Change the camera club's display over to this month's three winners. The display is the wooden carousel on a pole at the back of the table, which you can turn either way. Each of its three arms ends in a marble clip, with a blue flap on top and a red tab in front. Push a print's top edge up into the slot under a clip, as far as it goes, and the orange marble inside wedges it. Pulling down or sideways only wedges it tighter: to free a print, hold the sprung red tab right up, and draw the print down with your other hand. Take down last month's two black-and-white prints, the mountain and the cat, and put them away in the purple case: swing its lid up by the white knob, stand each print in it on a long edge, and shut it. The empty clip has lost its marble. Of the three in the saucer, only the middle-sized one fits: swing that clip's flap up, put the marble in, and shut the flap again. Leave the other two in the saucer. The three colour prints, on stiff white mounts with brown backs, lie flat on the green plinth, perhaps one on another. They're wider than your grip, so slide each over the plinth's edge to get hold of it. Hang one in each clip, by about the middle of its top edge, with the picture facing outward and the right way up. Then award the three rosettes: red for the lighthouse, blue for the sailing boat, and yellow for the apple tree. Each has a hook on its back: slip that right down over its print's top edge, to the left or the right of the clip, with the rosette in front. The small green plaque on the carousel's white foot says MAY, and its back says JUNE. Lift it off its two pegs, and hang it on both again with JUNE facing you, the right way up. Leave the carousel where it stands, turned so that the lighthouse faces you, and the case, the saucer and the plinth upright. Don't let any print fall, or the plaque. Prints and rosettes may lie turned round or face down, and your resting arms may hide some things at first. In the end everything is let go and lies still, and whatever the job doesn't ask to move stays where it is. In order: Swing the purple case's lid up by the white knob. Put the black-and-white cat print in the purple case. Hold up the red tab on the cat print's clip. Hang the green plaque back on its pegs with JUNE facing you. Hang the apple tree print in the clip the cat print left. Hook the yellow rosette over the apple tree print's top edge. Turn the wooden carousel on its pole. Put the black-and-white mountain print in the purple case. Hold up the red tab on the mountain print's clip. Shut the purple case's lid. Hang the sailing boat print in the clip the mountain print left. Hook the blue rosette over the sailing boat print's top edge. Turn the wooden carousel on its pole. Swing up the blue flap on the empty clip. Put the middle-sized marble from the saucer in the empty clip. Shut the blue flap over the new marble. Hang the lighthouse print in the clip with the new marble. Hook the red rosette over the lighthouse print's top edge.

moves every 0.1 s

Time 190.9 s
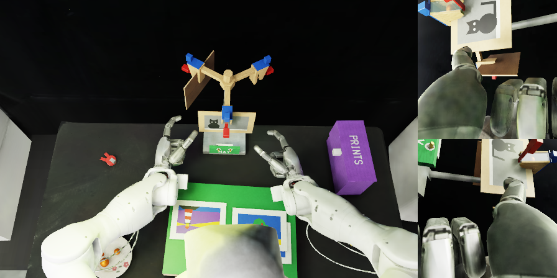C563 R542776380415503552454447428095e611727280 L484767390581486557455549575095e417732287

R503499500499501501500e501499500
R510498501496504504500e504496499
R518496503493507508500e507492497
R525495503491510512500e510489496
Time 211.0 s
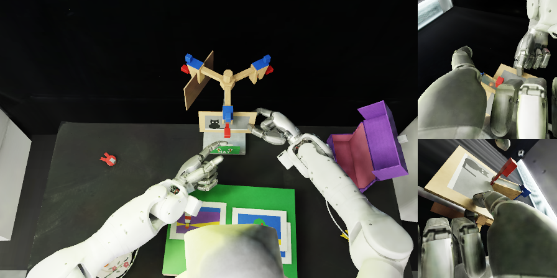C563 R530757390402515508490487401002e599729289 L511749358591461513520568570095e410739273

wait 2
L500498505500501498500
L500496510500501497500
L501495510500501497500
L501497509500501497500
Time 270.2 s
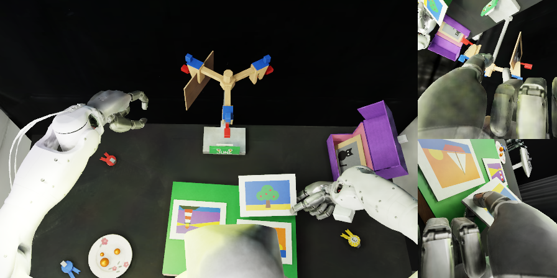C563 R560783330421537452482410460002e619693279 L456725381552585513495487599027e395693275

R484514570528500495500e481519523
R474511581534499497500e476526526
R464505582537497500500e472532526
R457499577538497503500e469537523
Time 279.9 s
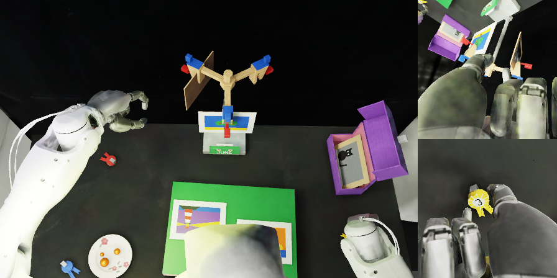C563 R615804309528591470452486413045e622738223 L456725381552585513495487599027e395693275

R500509501
R500508500
R499504500500500500472
R499500500500500500472
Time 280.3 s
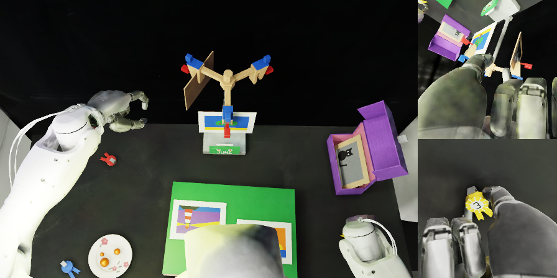C563 R615807309528591470452486413032e622739223 L456725381552585513495487599027e395693275

R500500500500500500489
R501500500500500500490
R500500500500500500490
R500494500
R500488500
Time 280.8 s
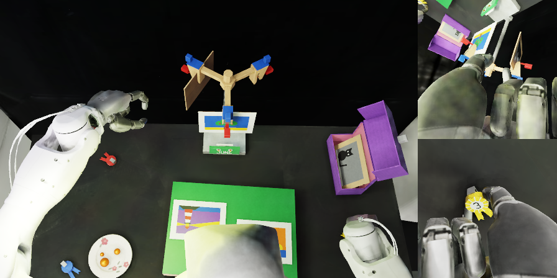C563 R615805309528591470452486413031e622738223 L456725381552585513495487599027e395693275

R501486500
R501486500
R500487500
R500493500
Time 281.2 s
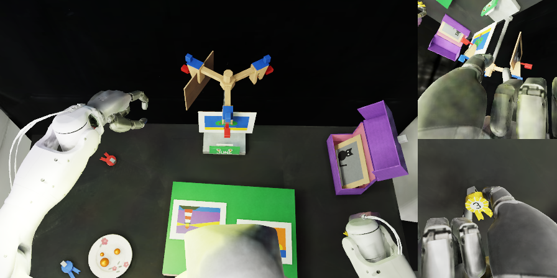C563 R615799309528591470452486413031e622737222 L456725381552585513495487599027e395693275

hold
hold
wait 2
R499500500e501499500
R495500502501500503490e501499501
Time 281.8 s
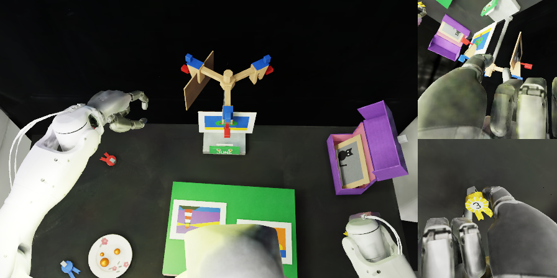C563 R614799309527591470452486413031e623737222 L456725381552585513495487599027e395693275

R489501504501499506490e501500502
R484502505501499507490e501500503
R479501507502499509490e501500505
R474500508502499512490e501499505
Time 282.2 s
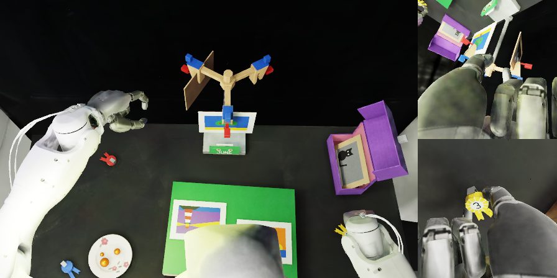C563 R606800311515595472455481412031e623737224 L456725381552585513495487599027e395693275

R469499509502499514490e502499507
R466497510503500515490e502499508
R462495510503500517490e502499508
R460492510502500518490e502499509
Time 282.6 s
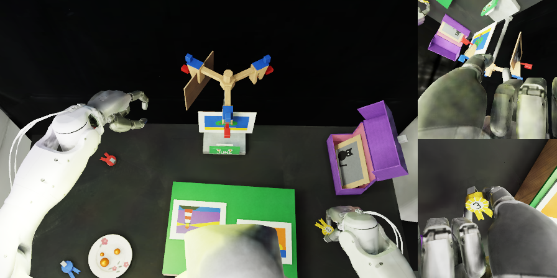C563 R590798316492597476461474411031e624737227 L456725381552585513495487599027e395693275

R458489510502500519490e502498510
R457486510502501521490e503498510
R456483509501502522490e503497510
R457479509500503522490e503497511
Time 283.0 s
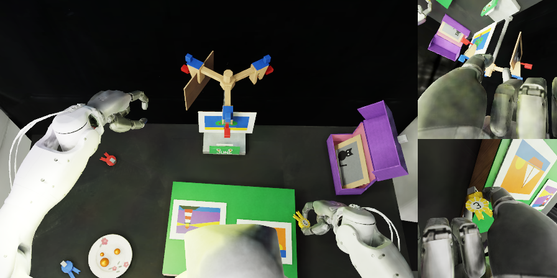C563 R571791320460589478469465412031e625736231 L456725381552585513495487599027e395693275

R458476509499504522490e503497511
R460473509499505523490e503496511
R464470509498506523490e503495511
R466469510497506523490e503495511
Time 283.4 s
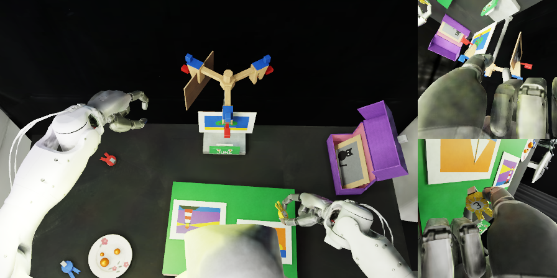C563 R554779324430569481477453415031e626734236 L456725381552585513495487599027e395693275

R470468511496507522490e503495511
R474467511495508521490e503494510
R478467511494509521490e503493510
R482468512492510521490e503493509
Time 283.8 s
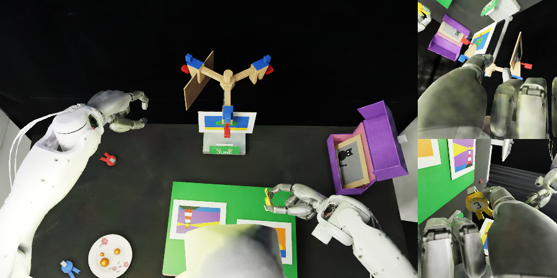C563 R544766328411544486484441421031e627732240 L456725381552585513495487599027e395693275

R486470513491511520490e503493509
R490473515490511518490e503492509
R494475515489511517490e503492509
R497478515489512516490e503492507
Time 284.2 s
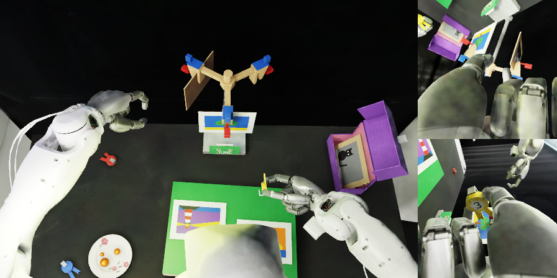C563 R539753335401511500491424435031e628728244 L456725381552585513495487599027e395693275

R499482515488512515490e502492507
R502485515487511514490e502492507
R504489515487511512490e502492506
R505492514486511511490e502493505
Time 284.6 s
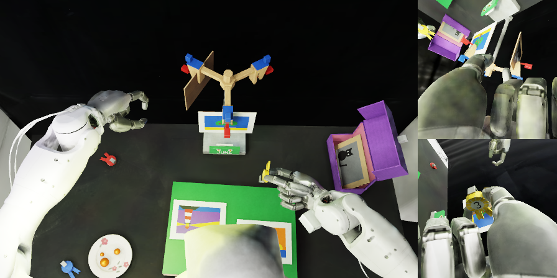C563 R539747342402492517499412453031e629725247 L456725381552585513495487599027e395693275

R506495512486511510490e502493504
R507498511487510508490e502493504
R507499510487509507490e502493504
R507501508487509507490e502493503
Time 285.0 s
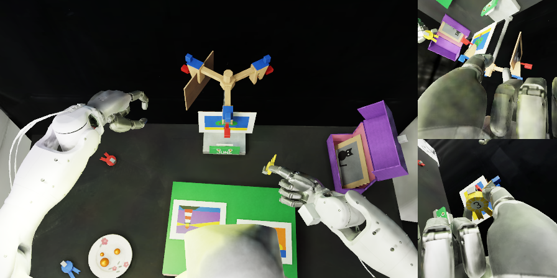C563 R542746346407485534505404471031e630722249 L456725381552585513495487599027e395693275

R506503506488508506490e502494502
R506503505489507505490e501495502
R506503504490506505490e501495502
R505504503492505504490e501496502
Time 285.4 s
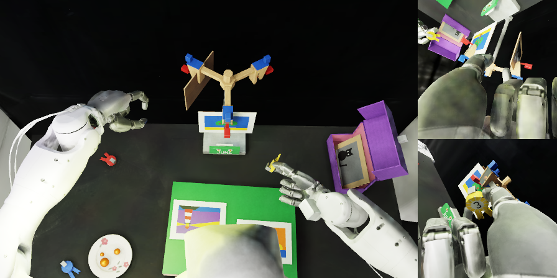C563 R545747348412484545511402486031e631720250 L456725381552585513495487599027e395693275

R504504503493504502490e501497502
R503503502494503502490e501497501
R502503500495502502490e501498500
R502502500497502501490e500499500
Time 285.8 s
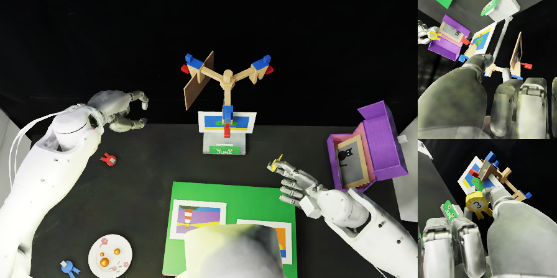C563 R546748349415485550513401493031e631719250 L456725381552585513495487599027e395693275

Re500499500
hold
hold
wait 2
R499500501e500500501
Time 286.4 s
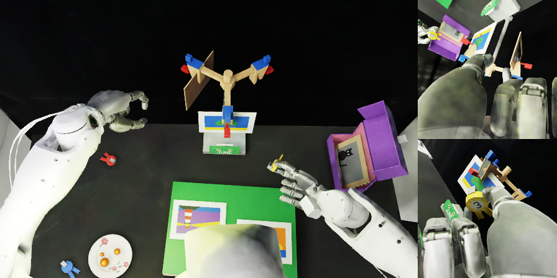C563 R546748349415485551513401494031e631718250 L456725381552585513495487599027e395693275

R498497502500501502490e499501502
R496493504500501506490e499502503
R494491507499502508490e498503506
R493488510498503510490e497504508
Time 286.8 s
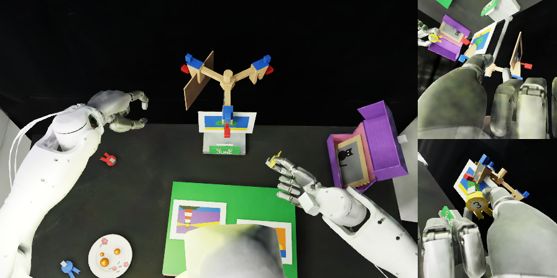C563 R544745351419478554523403494031e630719252 L456725381552585513495487599027e395693275

R492485511498503512490e496504509
R491483513498504514490e496504511
R491482515497505515490e495504513
R492481517496506516490e494504514
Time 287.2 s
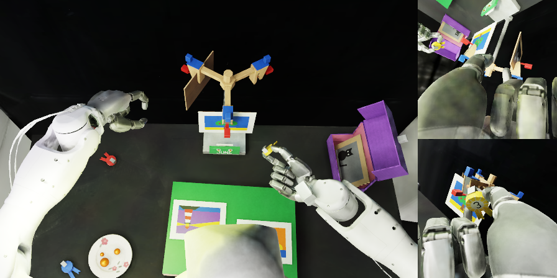C563 R541738358429464561543410496031e628721257 L456725381552585513495487599027e395693275

R492482519496507517490e493503515
R493483520495507517490e493502517
R494483520493508517490e492501517
R494485521492508517490e491500518
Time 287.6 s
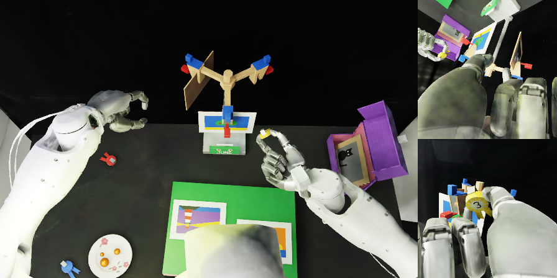C563 R538730367449454572565424497031e625721264 L456725381552585513495487599027e395693275

R494489522492508516490e490499519
R495491521490509515490e490498519
R495494520489509514490e490497519
R495498519488509513490e489495519
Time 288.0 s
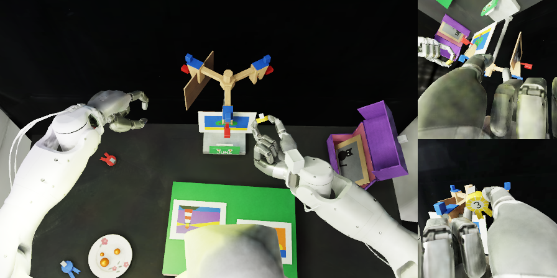C563 R537727376470457585580440498031e621720272 L456725381552585513495487599027e395693275

R494501518487508512490e489494519
R493503516487508511490e489493518
R493506513487508509490e489493517
R493508511487507507490e489492516
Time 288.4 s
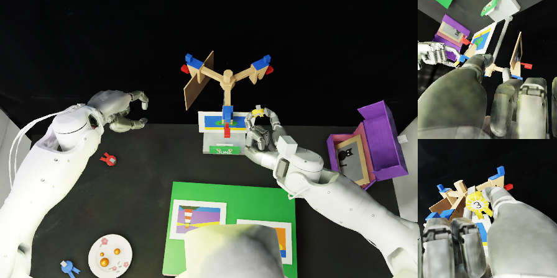C563 R534730383487473595588453498031e616717280 L456725381552585513495487599027e395693275

R493509509487507506490e489491515
R493509506487506505490e490491514
R493509504488505504490e491491512
R494509503489505503490e491492511
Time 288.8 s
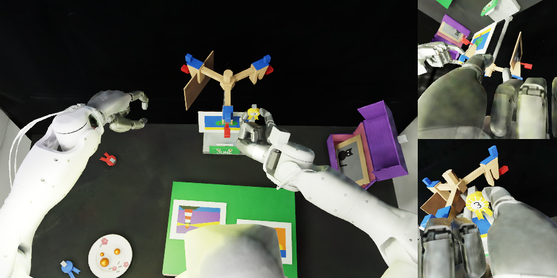C563 R532734385498492600591459499031e612713285 L456725381552585513495487599027e395693275

R494508501490505502490e492492510
R495507500492504501490e493493508
R496505500493502501490e495495506
R497504499495501501490e496496504
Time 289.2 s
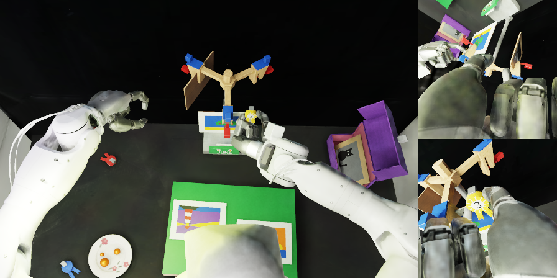C563 R530737385503504600592461499031e610711288 L456725381552585513495487599027e395693275

R498502499e498498502
Re498499501
hold
hold
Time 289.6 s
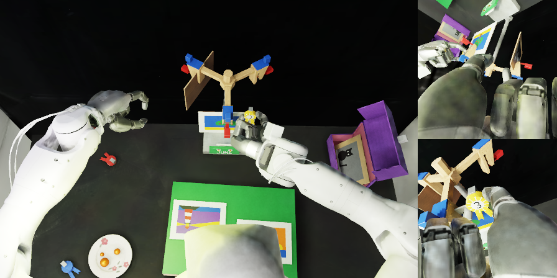C563 R530737385503505600592461499031e609710289 L456725381552585513495487599027e395693275

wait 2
R500502503499502500490
R500503505498503500490
R499502504498502499490
R500503502
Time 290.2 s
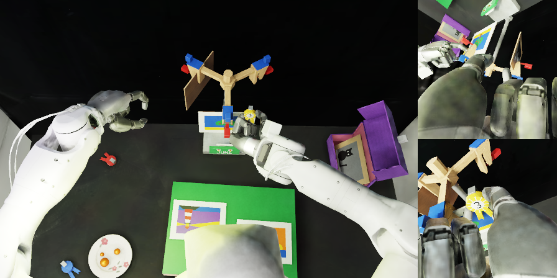C563 R530738387506507600592460497031e608710290 L456725381552585513495487599027e395693275

R500504500
R500504500
R500503500
R500504500
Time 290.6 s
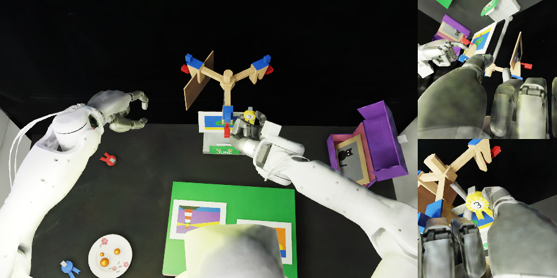C563 R530740386506507600592460498031e607711290 L456725381552585513495487599027e395693275

R500504501e499507499
R500503501e499508499
R501503500
R501503500
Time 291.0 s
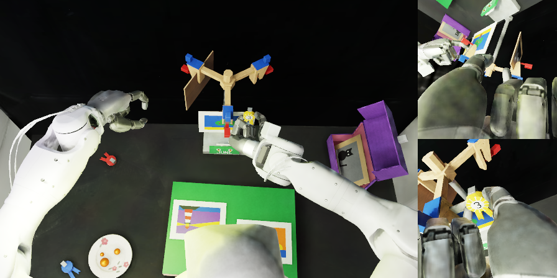C563 R529741387506507600592460498031e607713290 L456725381552585513495487599027e395693275

R501504500
R501504500
R501503500
R501503500
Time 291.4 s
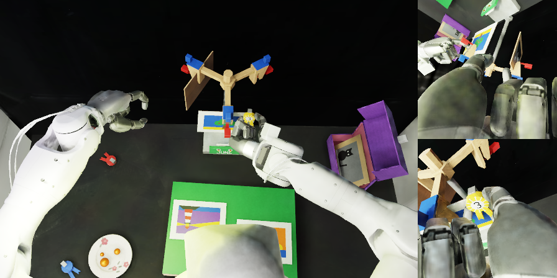C563 R530742386506507600592460498031e607714290 L456725381552585513495487599027e395693275

R500504500
R500503500
R500503500
hold
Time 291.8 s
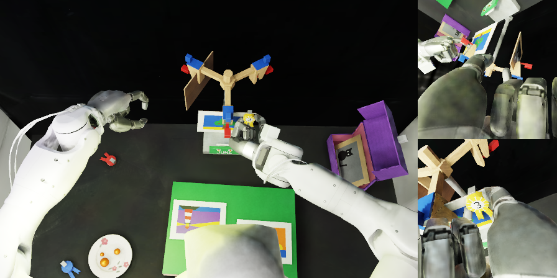C563 R530744386506507600592460497031e607714290 L456725381552585513495487599027e395693275

hold
hold
hold
R500499500500500500516
R500499500500500500516
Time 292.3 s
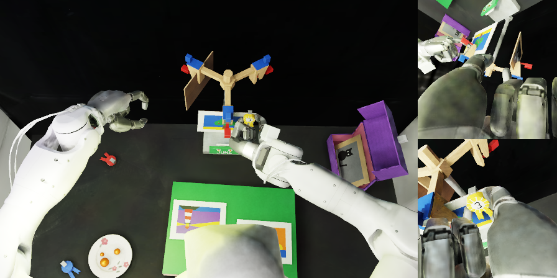C563 R530744386506507600592460497037e607714290 L456725381552585513495487599027e395693275

R500500500500500500510
hold
hold
hold
R501500495e503502497
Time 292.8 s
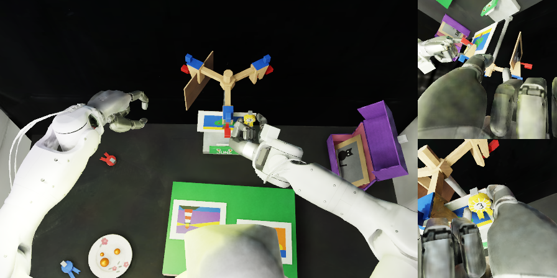C563 R530744386506507600592460498043e608715289 L456725381552585513495487599027e395693275

R502502481e509506491
R504502467e516510483
R505500461e518511480
R506499464e516508481
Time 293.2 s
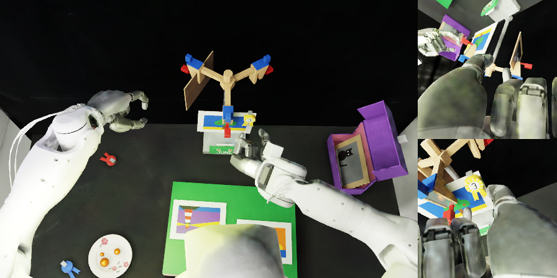C563 R530744372506507600592460498043e613718283 L456725381552585513495487599027e395693275

R505499476e511505487
R502499491e504502495
hold
hold
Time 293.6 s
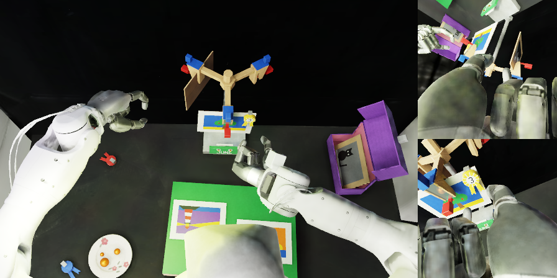C563 R531744368506507600592460498043e615719280 L456725381552585513495487599027e395693275

hold
hold
R501500500500500500540
R500500500500500500540
R500500500499500500529
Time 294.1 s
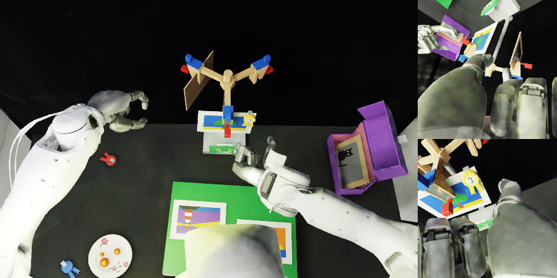C563 R531744368506507600592460497083e615719280 L456725381552585513495487599027e395693275

R500500500499500500514e501495501
R500500500500500500506
hold
hold
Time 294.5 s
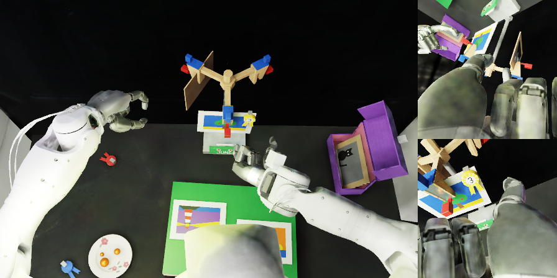C563 R531744368506508600592460497092e615718280 L456725381552585513495487599027e395693275

hold
hold
hold
hold
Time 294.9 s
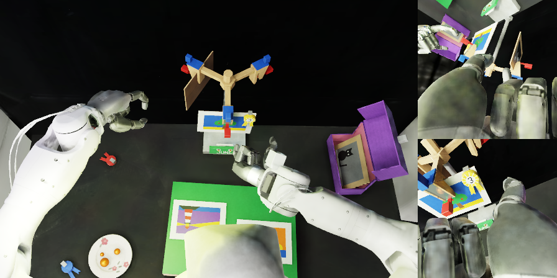C563 R531744368506508600592460498092e615719280 L456725381552585513495487599027e395693275

hold
R494504499501501504500e497507500
R482511497503504512500e489523500
R475516495505506518500e483534499
R480513494504505514500e486527498
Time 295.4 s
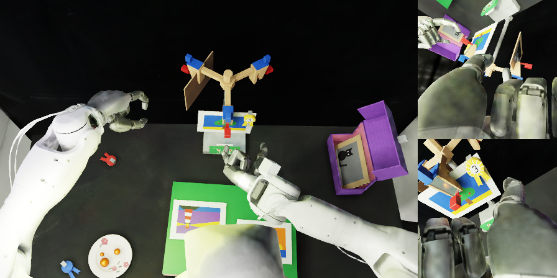C563 R525748367511504599597478490092e611727280 L456725381552585513495487599027e395693275

R492506496501502506500e494512499
R498501500
hold
hold
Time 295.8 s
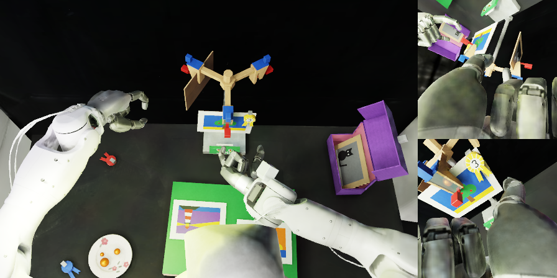C563 R523749366512504599598481488092e609730280 L456725381552585513495487599027e395693275

hold
R496499501501502503500e495505501
R488497505504507510500e484519502
R483495507507513518500e470534500
R484497506508518523500e460543494
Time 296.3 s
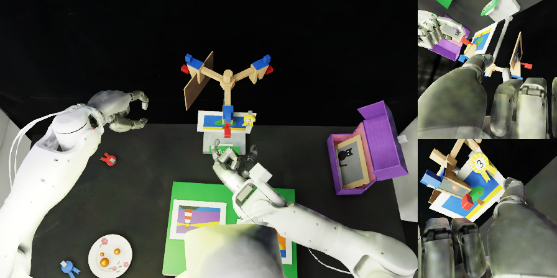C563 R519747369527500596596502473092e601739280 L456725381552585513495487599027e395693275

R491501502507520523500e457543489
R498505498505519520500e462535486
R501505497502513513500e475521490
R500502498500505505500e490508496
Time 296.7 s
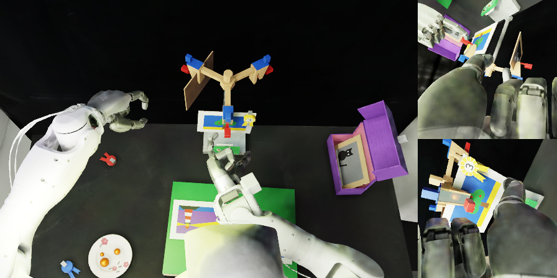C563 R518748369548503588584526453092e588752275 L456725381552585513495487599027e395693275

hold
hold
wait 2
R506501501502500499500
R512501502503501498500
